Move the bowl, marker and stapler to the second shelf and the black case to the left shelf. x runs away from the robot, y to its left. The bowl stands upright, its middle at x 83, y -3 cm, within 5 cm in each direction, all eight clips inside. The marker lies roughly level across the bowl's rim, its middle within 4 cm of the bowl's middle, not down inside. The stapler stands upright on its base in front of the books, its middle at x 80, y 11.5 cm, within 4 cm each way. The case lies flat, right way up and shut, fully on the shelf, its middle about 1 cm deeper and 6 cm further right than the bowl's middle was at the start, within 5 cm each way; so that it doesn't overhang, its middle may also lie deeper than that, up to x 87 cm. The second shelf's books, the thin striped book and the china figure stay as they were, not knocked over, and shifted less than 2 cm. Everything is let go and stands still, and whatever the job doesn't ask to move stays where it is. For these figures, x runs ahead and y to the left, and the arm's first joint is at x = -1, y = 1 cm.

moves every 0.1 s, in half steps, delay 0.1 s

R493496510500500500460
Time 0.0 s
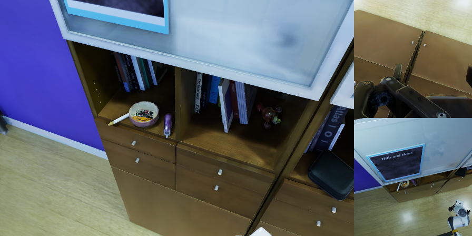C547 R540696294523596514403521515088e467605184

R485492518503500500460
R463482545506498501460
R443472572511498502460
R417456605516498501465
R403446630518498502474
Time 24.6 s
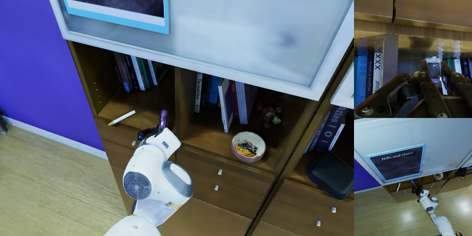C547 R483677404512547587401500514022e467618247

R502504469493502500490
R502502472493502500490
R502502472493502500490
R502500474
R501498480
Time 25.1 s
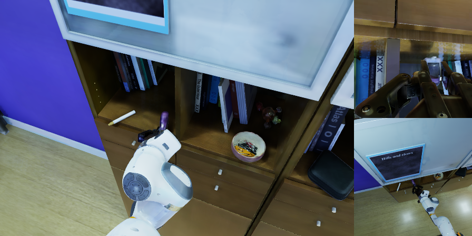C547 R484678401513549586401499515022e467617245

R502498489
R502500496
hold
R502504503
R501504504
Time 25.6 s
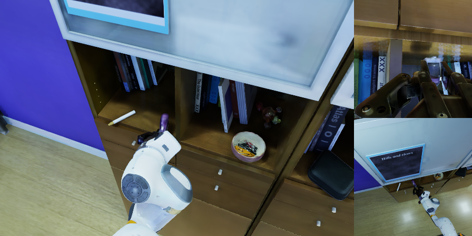C547 R484677399513551585401500515022e468615242

R499502506
R500500507
R500500507
R500500507
R500500507
R500500507
R500500507
R500500507
R500498507
R501498504
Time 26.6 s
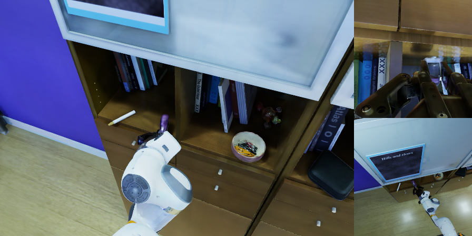C547 R484678399513551585401500515022e468615243

R501496504
hold
hold
hold
hold
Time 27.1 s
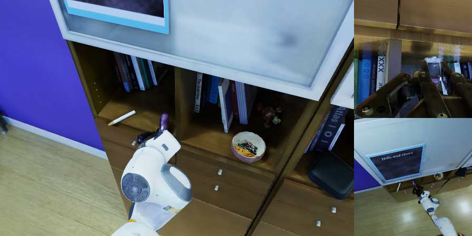C547 R484677400513550585401501515022e468615243

hold
R498500490
R494498477
R482496447497500502490
R467496415493498505490
R464494373487498506490
R469490338484500509490
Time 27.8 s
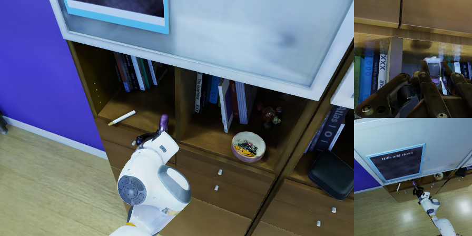C547 R482676395514551585401503514022e468613237

R505494327480508509490
R537498327479514512490
R580506353479520512490
R606512376482524513490
R613520428487524509490
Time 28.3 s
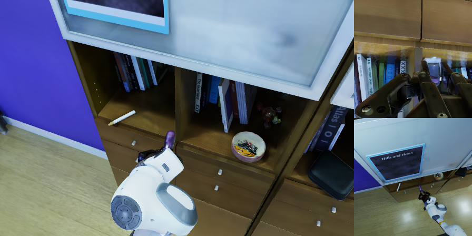C547 R493672373522559578404502526022e477606219

R608524473493522505490
R589528533500520500490
R574532580507518495490
R555528613514514492490
R545526630516512488490
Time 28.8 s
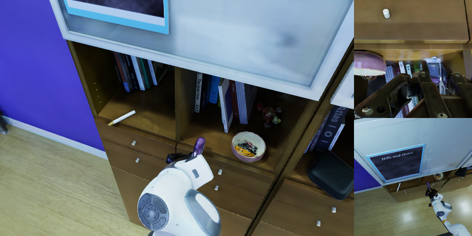C547 R513674375532559575408499540022e477607222

R535528619515510490490
R529526604514508492490
R521526578511506495490
R515526556509504499490
R510526535507502500490
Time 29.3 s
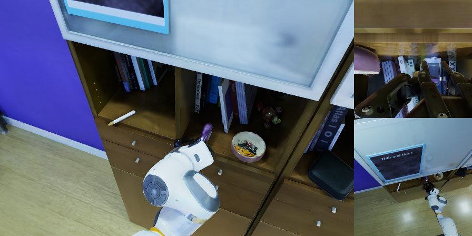C547 R518679391539552576411502545022e465615242

R508524521506502501490
R506522513
R503520508
R498514504
R497506502
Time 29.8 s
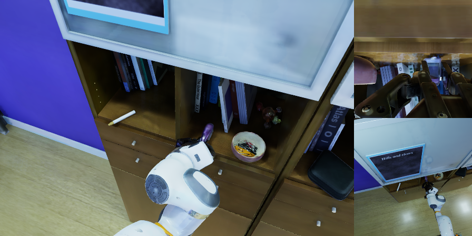C547 R520684394540551576411502546022e462619247

R496502501
hold
hold
hold
hold
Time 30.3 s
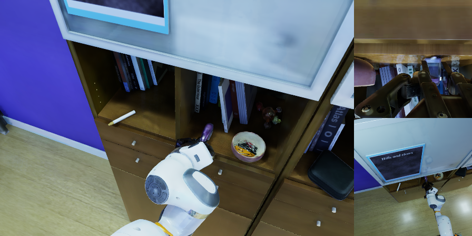C547 R519684394540550577411502546022e461620248

hold
R500502497
R500502497
R499502496
R499502496
R499502496
R499502496
hold
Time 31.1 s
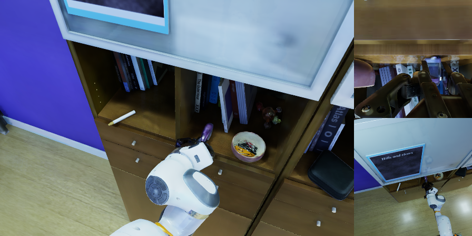C547 R519684394540550577411501546022e461620249

hold
hold
R499500498500500500520
R499500498500500500520
R499500498500500500520
R499500498500500500512
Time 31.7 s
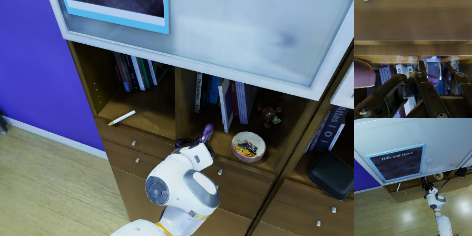C547 R519684394540550577411500546039e461620249

hold
hold
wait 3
R496494491
R490488483
R477472457
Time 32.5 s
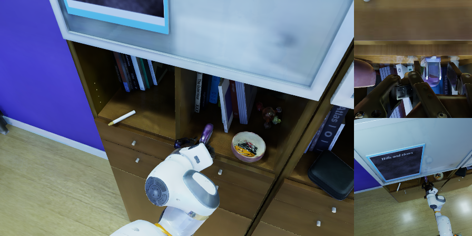C547 R519683393540550577411501546042e460619246

R467460435
R460452423493494505500
R458454417486490508500
R451458427475484510500
R438454436468478510500
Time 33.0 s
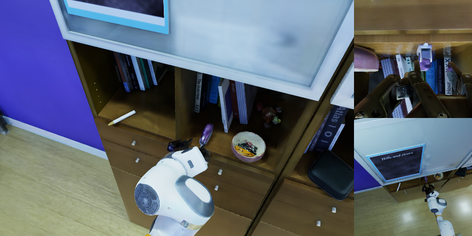C547 R513676384538552576411500545042e461613236

R395454466469476512500
R358456490471478511500
R335472519477486506500
R331486541481492501500
R336490562488500496500
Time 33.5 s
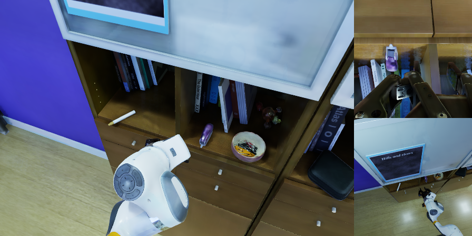C547 R488670382524566571406496535042e469608225

R343494576491504494500
R347494586493506493500
R349496592493510493500
R356498597494510492500
R363500601495510493500
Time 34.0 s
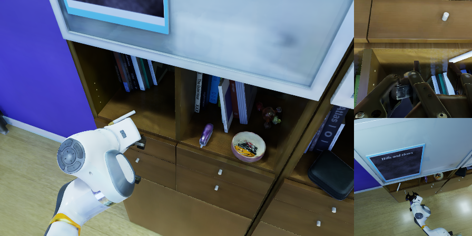C547 R456670393522570568406497534042e456613234

R390508607495510493500
R415514612497510495500
R452520609498510494500
R481524604498508494500
R498522584497506492500
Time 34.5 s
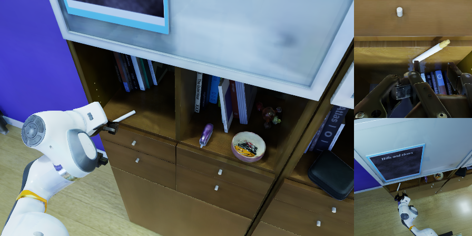C547 R438672408525570567407497538042e445624247

R507518566495502493500
R507510544497500495500
R502504528497500495500
R502502516495500496500
R500504510495500496500
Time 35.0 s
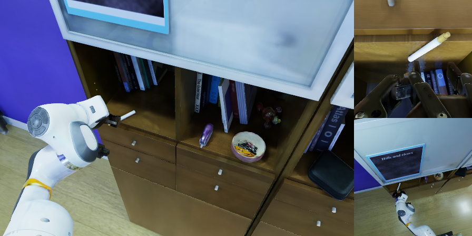C547 R439673415527569567408498539042e443631255

R501504509493500497500
R501508509493500497500
R502504510
R500502510
R499500506
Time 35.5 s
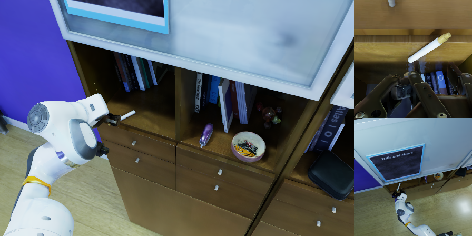C547 R439674416528571565408500539042e443633256

hold
hold
hold
hold
hold
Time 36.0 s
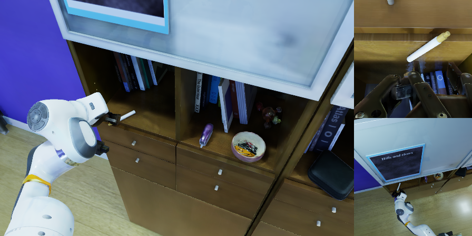C547 R439674417528571565408500539042e444635258

hold
R503506505
R509514513
R516528530
R522540545
R519542548502502499500
R514540544
R504532534
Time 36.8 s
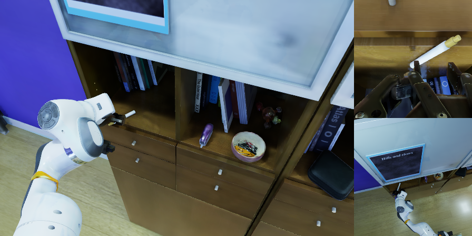C547 R443681421528572564408500540042e445639262

R497526524
R495520518
R495516513
R496508512
R497502510
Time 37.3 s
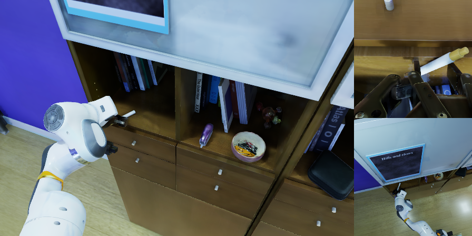C547 R443686423529572563408502540042e445643264

R497498510506500501460
R497496510506500501460
R497496510506500501461
R497496510506500501471
R497498510506500501481
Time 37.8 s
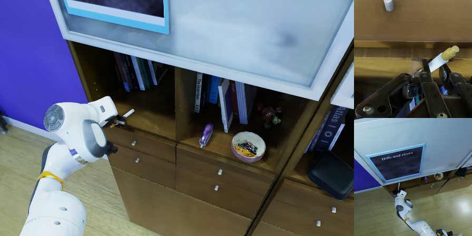C547 R443686423529572563408502540012e445643265

R499498508506500501488
R500498507504502502488
R501498504503502500488
R499486498
R498476494
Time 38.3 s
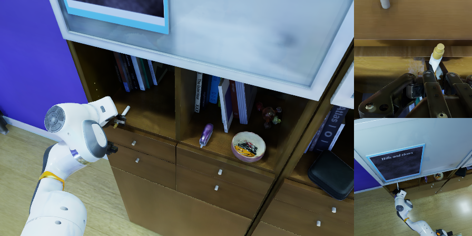C547 R442685425528571565408500540012e445643265

R496456488
R496442481
R500444476
R502452472
R505472472493502497490
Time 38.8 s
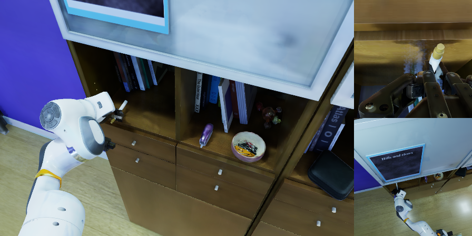C547 R441677425527569567408497539012e445642264

R506486474492502496490
R507496475492502496490
R505500477491502494490
R505500477491502494490
R505498477492502496490
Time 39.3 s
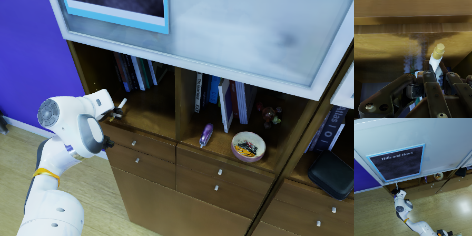C547 R441676424527569567408498540012e445641264

R503496480493500497490
R504494485
R505498489
R504504492
R503506493
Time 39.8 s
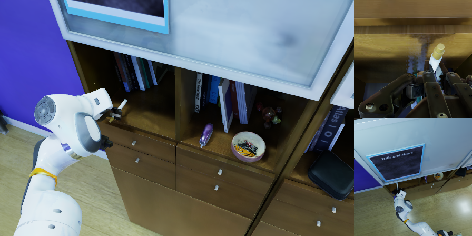C547 R441675422528571565409500540012e445640263

R500506497
hold
hold
hold
hold
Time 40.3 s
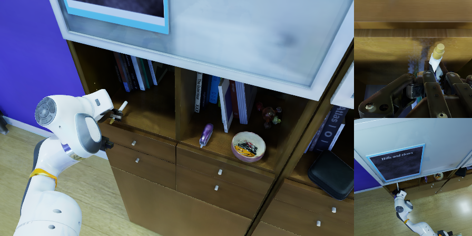C547 R442676421528571564408500540012e445639262

hold
hold
hold
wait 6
R498498490500498500490
R495494479500494500490
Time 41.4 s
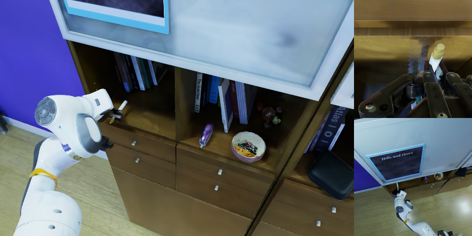C547 R441675422528571565408500540012e445637261

R489484446497486500490
R484474416497478500490
R489462370494470499490
R500458334491466501490
R538464319490470502490
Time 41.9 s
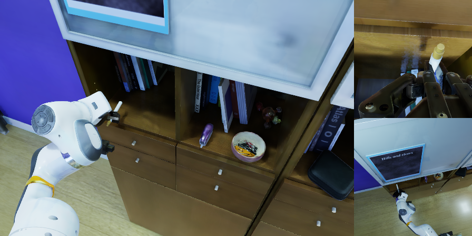C547 R439669412521569569404501527012e449626250

R574474313489474505490
R615490333492486506490
R641500354493494505490
R655506376495502503490
R659506395498506504490
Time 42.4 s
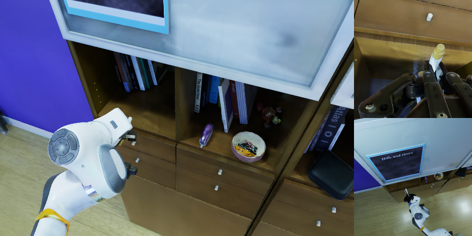C547 R460665386515572567402502520012e465609227

R663504409500508503490
R665500418500510503490
R667496421501512502490
R667492424501512502490
R668490426501512502490
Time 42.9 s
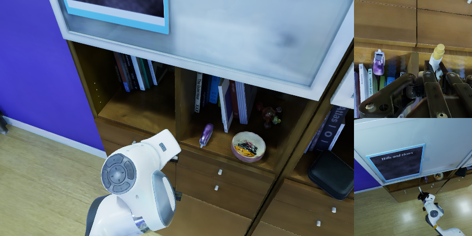C547 R492667371519573565404501527012e478605214

R669490427503512500490
R671490440503512500490
R673492454503512500490
R660494487503512500490
R646496519503510500490
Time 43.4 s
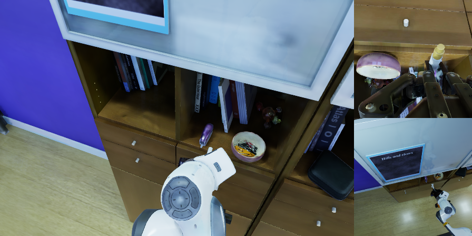C547 R524667359523573564406500534012e484605208

R617496552503508498490
R597492578504506495490
R581486604503506490490
R574484619504506488490
R567484626502506486490
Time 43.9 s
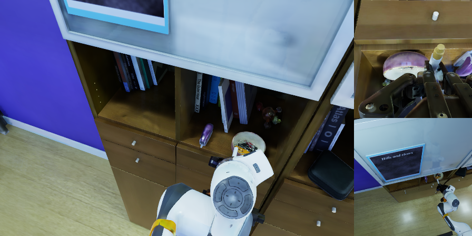C547 R540669366521572566407495536012e480607220

R562490625501504487490
R552500608499502491490
R542506590498502494490
R528506568
R518506553
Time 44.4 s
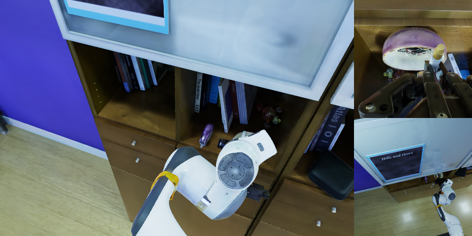C547 R548671381527570566408500538012e473613238

R509506540
R505508531
R504508527
R503506522
R503500522
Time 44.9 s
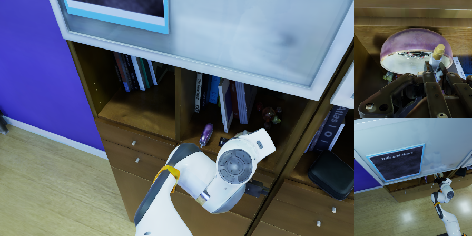C547 R549674383527570565408500538012e473616243

R503498522
R503498522
R503498522
R502498520
R502498520
R503498518
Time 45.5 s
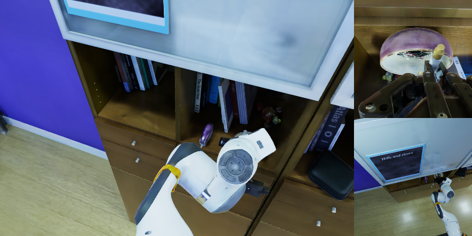C547 R549674384527570566408500538012e473616244

R502500513
R501500509
hold
hold
hold
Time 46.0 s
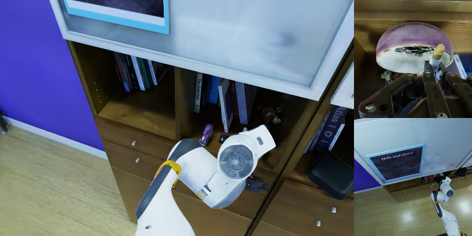C547 R550674386527570566407500538012e473617246

R498500497
R498500497
R498500497
R498500497
R498500497
R498500497
R498500497
R498500497
R498500497
R498500497
R498500497
R498500497
R498500497
R498500497500500500514
R498498497500500500512
R498498497500500500512
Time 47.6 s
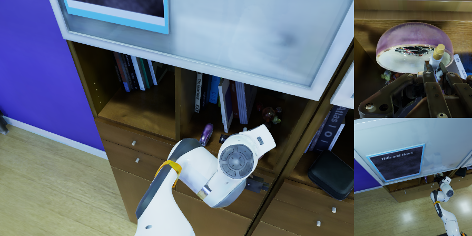C547 R550674386527571566407500538020e473617246

R498498497
R498496497
R499496498
hold
hold
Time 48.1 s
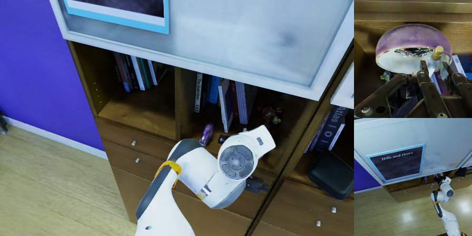C547 R549674386526571566407500538025e473617245

hold
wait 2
R500490497
R499478491
R494458477500498500500
R487440465
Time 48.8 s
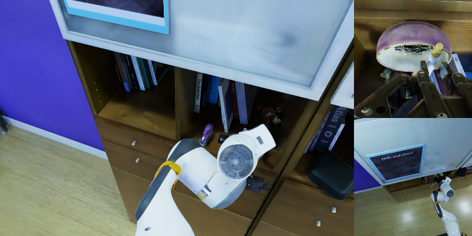C547 R549672385527570566407502537025e473616242

R477450436497490500500
R465464412494482499500
R465484388494480495537
R468496371491480491537
R480502367492486486535
